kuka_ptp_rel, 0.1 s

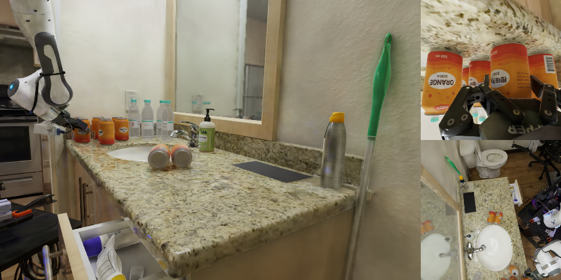R joints -18 22 37 -135 -145 142 149, 594 173 61, 84 0 -54, 2 100 3, 71. Camera -294 -838 211, 92 38 -15, 38 -92 3

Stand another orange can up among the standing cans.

PTP_REL {A1 -0.21, A2 -0.33, A3 0.17, A4 -0.18, A5 -0.17, A6 0.27, A7 -0.01}
GRIP(80.5)
